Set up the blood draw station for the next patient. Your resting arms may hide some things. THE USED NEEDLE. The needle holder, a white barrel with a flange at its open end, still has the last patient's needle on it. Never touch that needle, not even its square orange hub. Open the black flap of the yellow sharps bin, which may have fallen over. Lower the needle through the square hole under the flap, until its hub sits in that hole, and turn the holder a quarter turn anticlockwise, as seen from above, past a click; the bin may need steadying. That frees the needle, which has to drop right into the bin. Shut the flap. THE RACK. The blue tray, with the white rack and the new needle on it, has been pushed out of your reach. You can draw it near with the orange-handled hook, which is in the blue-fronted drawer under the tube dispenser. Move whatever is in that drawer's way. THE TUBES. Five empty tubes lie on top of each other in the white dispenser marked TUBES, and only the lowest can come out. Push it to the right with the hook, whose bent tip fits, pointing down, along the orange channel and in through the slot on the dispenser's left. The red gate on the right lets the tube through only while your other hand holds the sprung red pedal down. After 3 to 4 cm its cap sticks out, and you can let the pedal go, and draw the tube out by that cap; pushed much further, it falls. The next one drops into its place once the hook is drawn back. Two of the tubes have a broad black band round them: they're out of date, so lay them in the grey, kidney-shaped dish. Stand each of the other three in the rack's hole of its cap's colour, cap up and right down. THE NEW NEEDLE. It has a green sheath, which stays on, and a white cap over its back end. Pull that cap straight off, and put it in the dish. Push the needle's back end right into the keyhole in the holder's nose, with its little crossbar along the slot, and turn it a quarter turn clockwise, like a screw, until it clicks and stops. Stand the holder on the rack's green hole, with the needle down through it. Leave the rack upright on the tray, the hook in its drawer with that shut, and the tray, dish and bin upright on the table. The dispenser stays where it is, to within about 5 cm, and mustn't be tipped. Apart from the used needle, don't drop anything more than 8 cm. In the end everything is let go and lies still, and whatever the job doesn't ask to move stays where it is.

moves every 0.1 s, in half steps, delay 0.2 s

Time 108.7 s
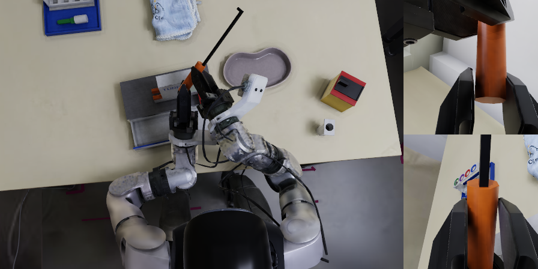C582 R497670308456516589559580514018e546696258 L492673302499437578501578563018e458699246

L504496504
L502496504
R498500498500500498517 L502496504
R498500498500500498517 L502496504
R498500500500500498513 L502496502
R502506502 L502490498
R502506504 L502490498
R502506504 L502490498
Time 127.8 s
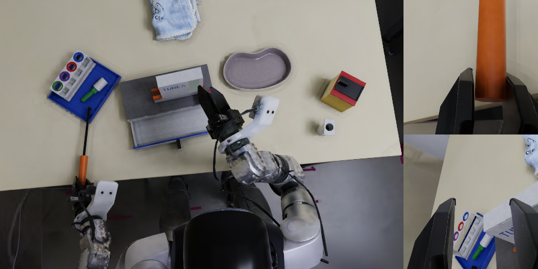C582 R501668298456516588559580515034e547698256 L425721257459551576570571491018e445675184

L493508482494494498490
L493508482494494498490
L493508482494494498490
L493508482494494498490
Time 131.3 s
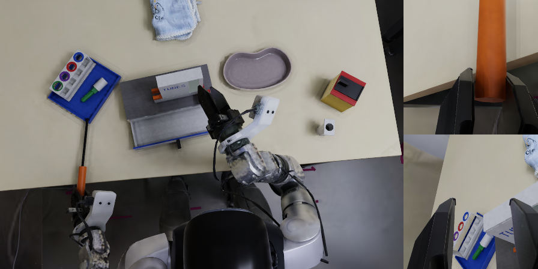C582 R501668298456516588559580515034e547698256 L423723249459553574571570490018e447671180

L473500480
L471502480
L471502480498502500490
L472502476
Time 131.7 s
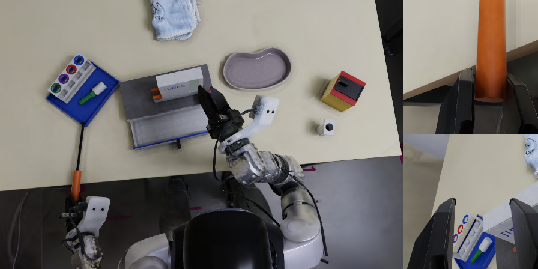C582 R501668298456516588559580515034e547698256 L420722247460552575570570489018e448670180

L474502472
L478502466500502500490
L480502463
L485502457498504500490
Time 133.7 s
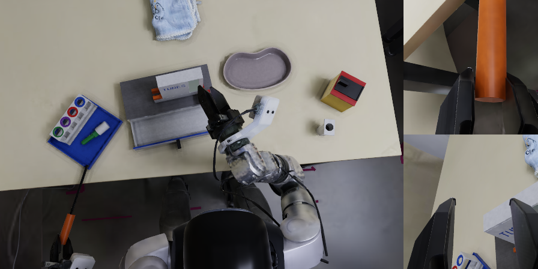C582 R501668298456516588559580515034e547698256 L415723221477551583566571475018e450670178

L499502484
L499502488
L499502490
L499502490
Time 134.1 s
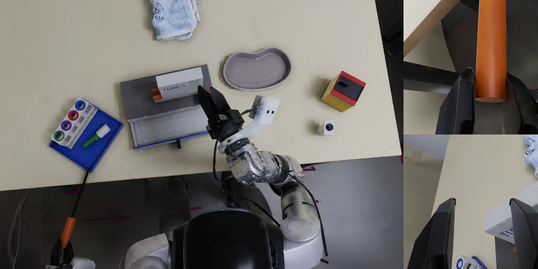C582 R501668298456516588559580515034e547698256 L416723219478551583566571474018e450671178

L497504490
L497504490
L497504490
L497502490
L497502490
L497502490
L497502490
L497502490
L497502492
L497502492
L497502492
L497504490
L497504490
L499502492
L499502492
L499502492
L497504490
L497504492
L499502492
L499502492
L499502492
R500522498496492502500 L496488496
R500544498490484505500 L496474502
R500566494485474511500 L493464512500494496490
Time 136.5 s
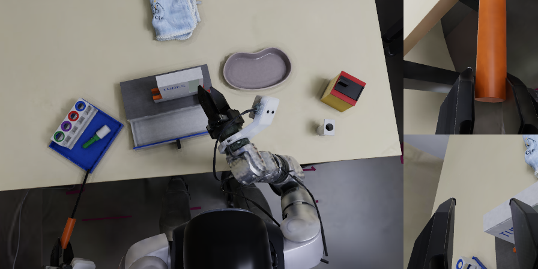C582 R501668298456516588559580515034e548698255 L416723219477552583566571474018e450670178

R497570492487468515500 L491462519504490494490
R496546494491476511500 L491474515504490494490
R494544494491476511500 L489490515505484490490
R495554492489472513500 L485498519507476484490
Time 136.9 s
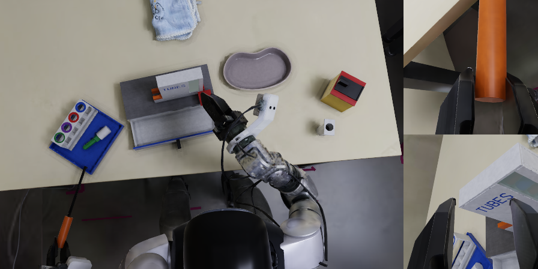C582 R502682297442522579552584515034e557703246 L415717221477552582569569476018e450664177

R500550494489478509500 L489502511505480484490
R498544498489476511500e512506475 L487506511505476482490
R496552500489472513500e507504480 L485510513507470478490
R499558510483466515500 L485510521510466475490
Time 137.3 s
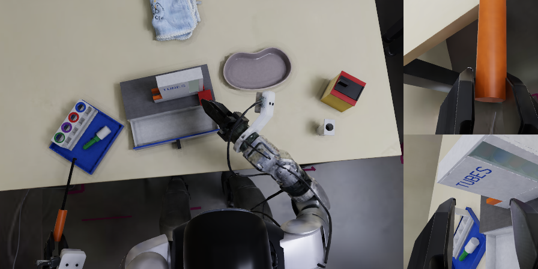C582 R501690296431522569544588516034e562703241 L413716225472551582576564487018e450662178

R497548520483464515500 L485512519510464473490
R496536528481466517500 L485512521508464472490
R498532530481466517500 L485512521508464470490
R502532532481466515500 L484512529510464473490
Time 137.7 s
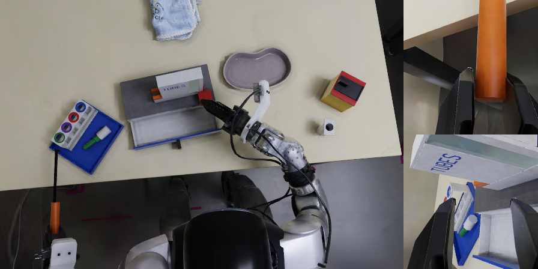C582 R500700300417522551533593515034e561702244 L411717229464550579585552507018e448662179

R498532532481464517500 L484512535510464473490
R503526520485478509500 L483514551510464473490
R504518504490490503500e481492519 L482512561510464473490
R502502496e480510499 L482510567510464473490
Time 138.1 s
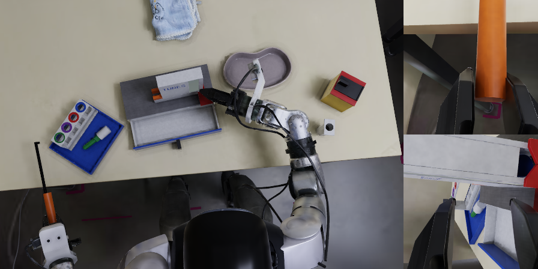C582 R500705306407519533523597511034e558698253 L408719236456552573589536528018e445662181

R502492502 L482510567510466473490
R508494505 L482510567510466473490
R502492502 L480510567510466475490
R500490500 L482510561508468476490
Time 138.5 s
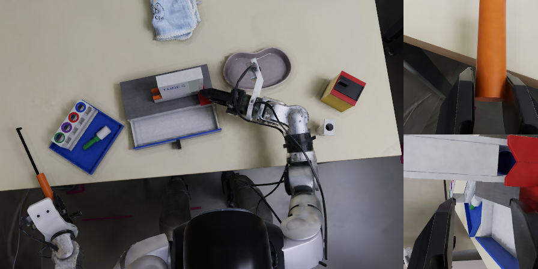C582 R500707305407519531523597509034e556697254 L405720249450555568586519548018e440666187

R500490500 L485510551505472478490
R500490500e484504501 L488512533503478482490
R498488500e482506501 L490514527503482488490
R500490500 L490514525503488492490
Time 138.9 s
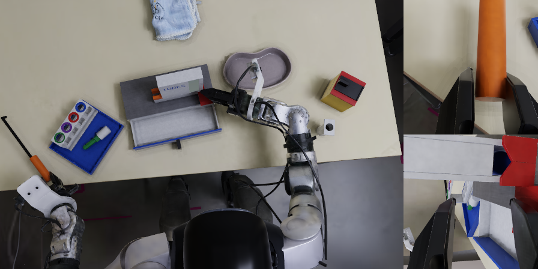C582 R500707305407519531523597509034e556698254 L403722259447558561578505563018e436672194

R506492504 L493510520500492494490
R500492500 L495512508
R498490500 L498512506
R498490500 L497512508
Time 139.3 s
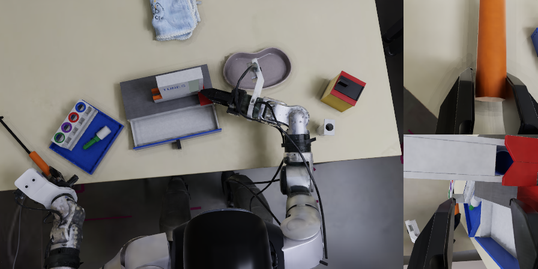C582 R500707305407519531523597508034e554698254 L402725262446561558573501568018e435675197

R498490500 L496512506
R498490500 L495510508504502504490
R498490500 L497508508504504504490
R498490500 L497504508502504504490
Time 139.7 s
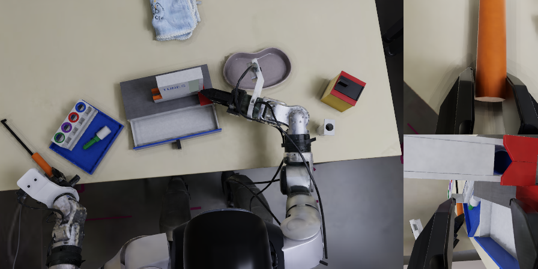C582 R500707305407520531523597508034e554698254 L402728261446562557572500569018e435677198

R498488500 L500504504
R498490500 L500504504
R498490500 L502504502
R498488500 L502504502
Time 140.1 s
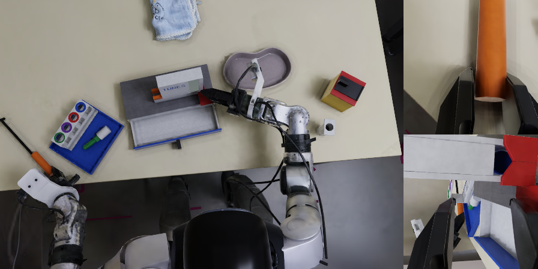C582 R500707305407520531523597508034e554698254 L401728262445560558573500569018e435678198

R498490500 L502502502
R498490500 L502504502
R498490500 L502502502
R498490500 L502502504
R498490500 L502502502
R498490500 L502502504
R498490500 L502502502
R498490500 L502502504
R498490500 L502502504
R498490500 L502502504
R498492500 L502504502
R498490500 L502504502
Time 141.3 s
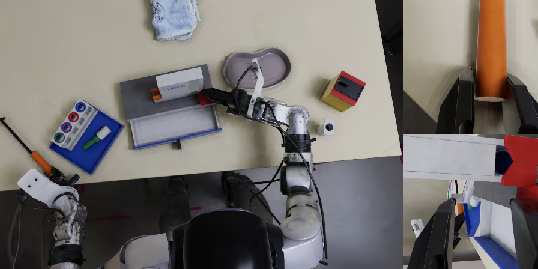C582 R500707305407520531523597509034e554698254 L401728262445560558573500569018e435678198

R498492500
R498492500
R498492500
R498492500
R498492500
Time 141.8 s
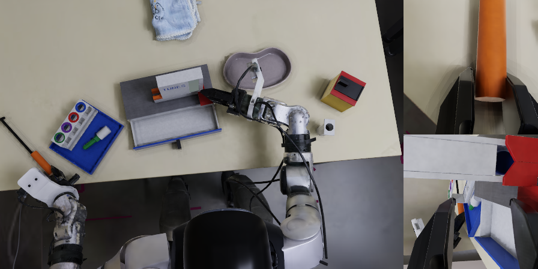C582 R500707305407519531523597509034e554698254 L401728263445560558573501568018e435678198

R498492500
R500492500
R500494500
R500496502
hold
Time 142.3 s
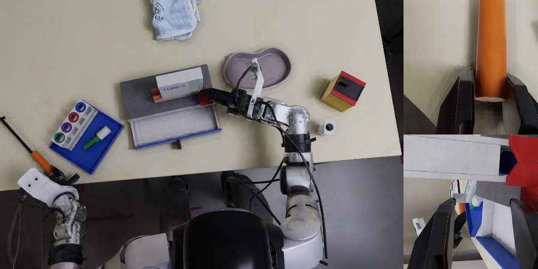C582 R500706305407519531522597509034e554698254 L401728263445560558573501568018e435678198

hold
hold
hold
L502502500500500500535
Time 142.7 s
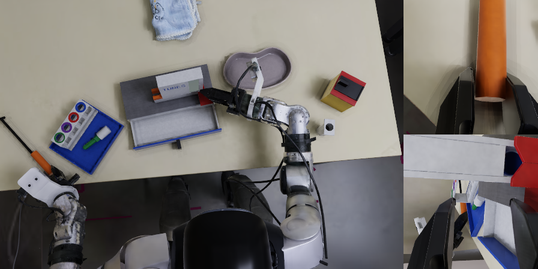C582 R500705305407518531522597510034e554698254 L401728263445560558573501568018e435678198

L502502500500500500535
L500502498498500500524
L498500498498500500506
hold
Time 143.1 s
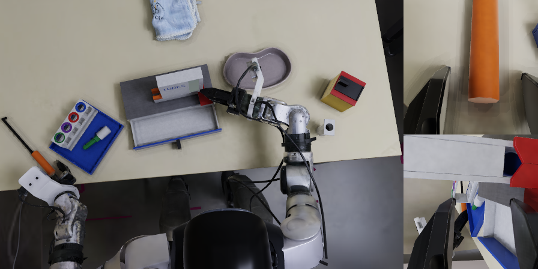C582 R500705305407518531522597510034e554698254 L402728263446559560574500567051e435679199

hold
hold
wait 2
L500484494
L505470490
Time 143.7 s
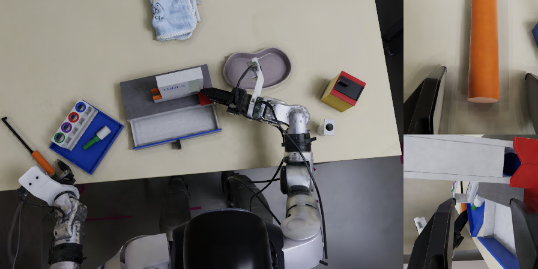C582 R500705305407518531522597510034e554698254 L402728263446560559574500567052e435678198

L512454497504504500500
L515440511508510503500
L519444521510522503500
L524452528508532501500
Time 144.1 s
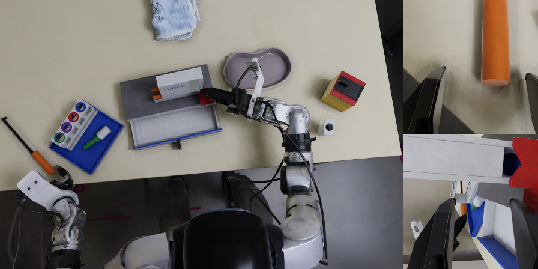C582 R500706305407518531522597510034e554698254 L403725259447562557575503567052e435674196

L524460532508540501500
L526464532508544501500
L524464530508544503500
L522466528506544502500
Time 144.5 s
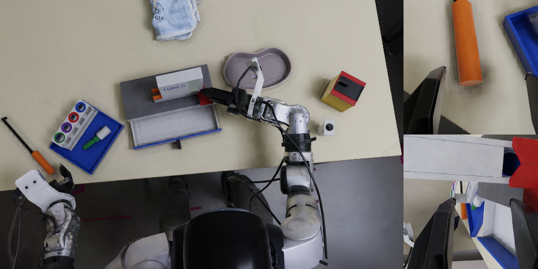C582 R500706305407518531522597510034e554698254 L408719262462563568587500548052e435667194

L522466528506544502500
L522466526504544502500
L523468524504544502500
L523468524506544502500
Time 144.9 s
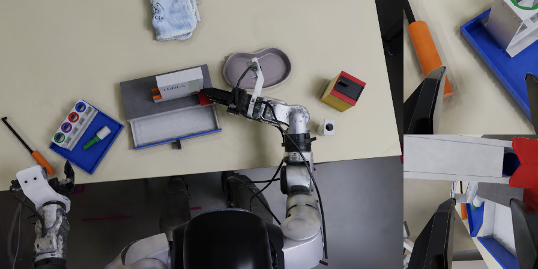C582 R500706305407518531522597510034e554698254 L412716265479563575596500527052e434663195

L516470527502544504500
L510472531500542504500
L500478538496540506500
L492484538490538505500
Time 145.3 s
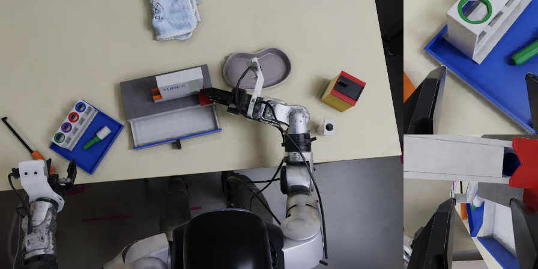C582 R500706305407518531522597510034e554698254 L417712269503564576600500496052e433660200

L487490539488538505500
L484492535486536505500
L485496519492522503500
L483498513492516503500
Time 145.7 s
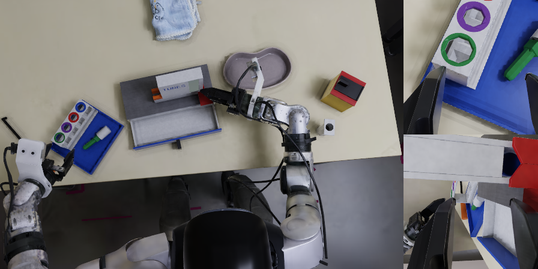C582 R500706305407518531522597510034e554698254 L417710277520571567595501470052e430658210

L489500515492518501500
L485496519492522505500
L483524489482512505500
L483530483480508507500
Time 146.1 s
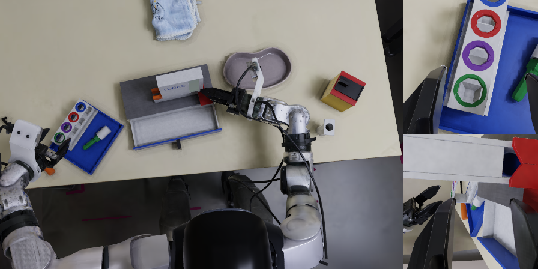C582 R500706305407518531522597510034e554698254 L416706283529570565591502458052e429659219

L488510499488512505500
L491498511492514505500
L487500509489514507500
L488500507489516507500
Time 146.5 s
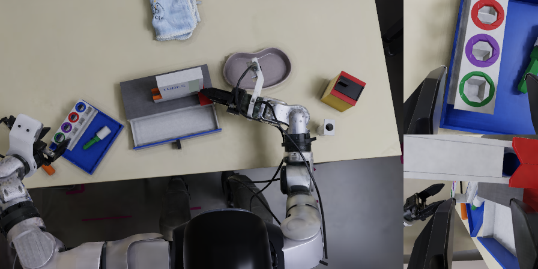C582 R500706305407518531522597510034e554698254 L415709283532576557587499452052e429665223

L490500503494510506500
L490502495496506506500
L494496498
L498490504
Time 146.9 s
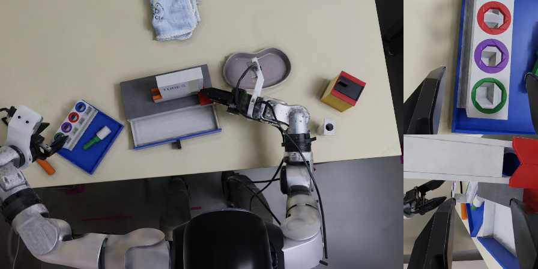C582 R500706305407518531522597510034e554698254 L414711283534580550585498447052e430668228

L500490506
L502490506
L499488508
L499488508
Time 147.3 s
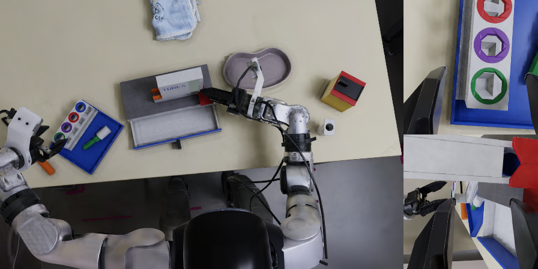C582 R500706305407518531522597510034e554698254 L413711283534580549585497447052e430668228

L497488508
L499488508
L499488510506502502500
L501488510
L499488508
L499488508
L499488508
L499488508
L499488508
L499488508
L499486508
L499486508
L499486508
L499486508
L497486510506502502500
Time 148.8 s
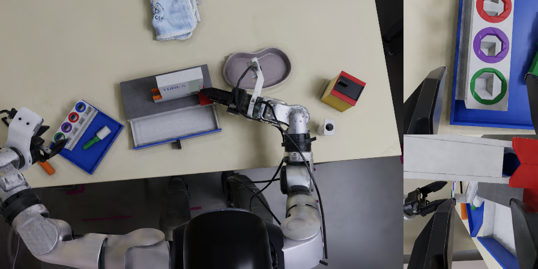C582 R500706305407518531522597510034e554698254 L413711283533581549585497447052e430668228

L497484510506502502500
L497484510506502502500
L500488506
L499488508
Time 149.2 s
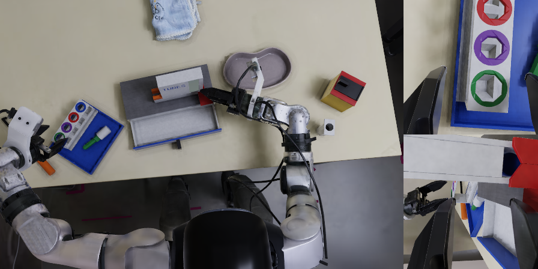C582 R500706305407518531522597510034e554698254 L413711283534580550585497447052e430668228

L505494508
L511500511502500504500
L517506517
L518506527506500502500
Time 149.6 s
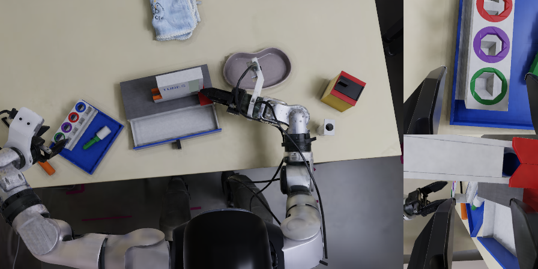C582 R500706305407518531522597510034e554698254 L414713282533582548585497447052e430668228

L516508529506500500500
L514508527506502502500
L509506523
L505500516
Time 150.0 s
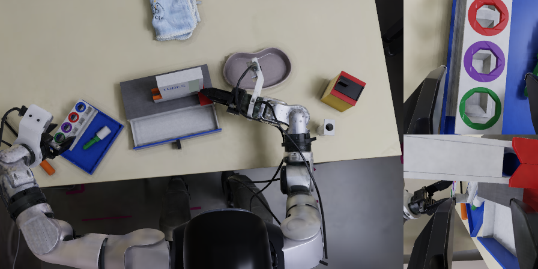C582 R500706305407518531522597510034e554698254 L417716286533581549585497448052e430670228

L505496516
L505498516
L507500520
L505500520
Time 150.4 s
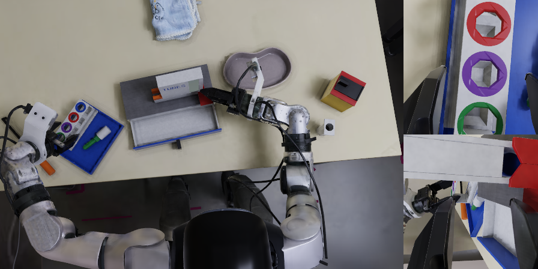C582 R500706305407518531522597510034e554698254 L418718287532581549585497448052e430671229

L503498518
L501494512
L501490510
L501488510
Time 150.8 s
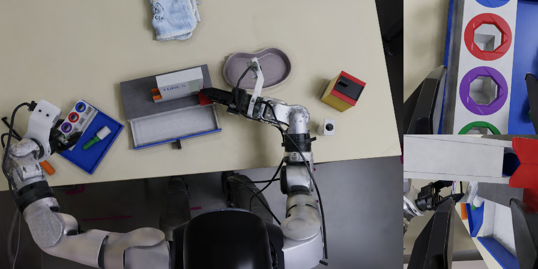C582 R500706305407518531522597510034e554698254 L419720289532581549585497448052e431673230

L499488510
L499488510
L499488510
L499488510506504500500
L501488510506504500500
L501486510506504502500
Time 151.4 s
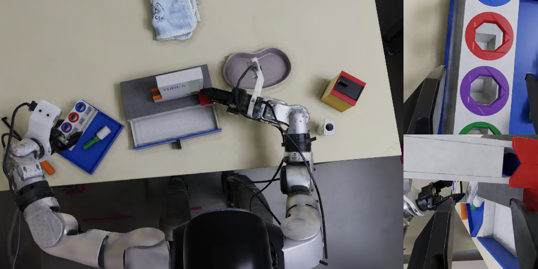C582 R500706305407518531522597510034e554698254 L419720288532581549585497448052e431673230

L501486510506504502500
L501486510
L497486510
L499486510
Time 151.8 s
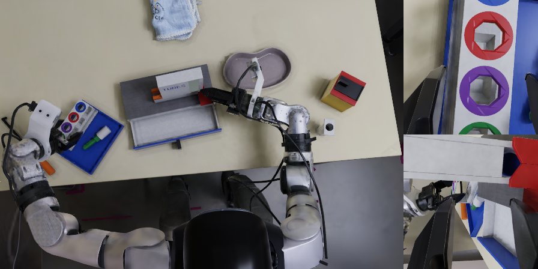C582 R500706305407518531522597510034e554698254 L419720288533581549585497448052e431673231

L499486510
L499486512506502502500
L499486510
L499486510
L499486510
L499486510506502502500
L499486510504502502500
L499486510506502502500
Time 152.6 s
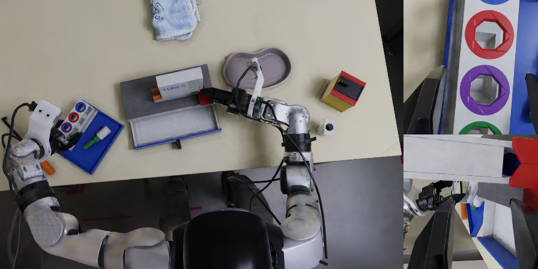C582 R500706305407518531522597510034e554698254 L419720288532581548585497448052e431673231

L497484510506502502500
L499484510506504502500
L499484512506504502500
L499484514506504502500
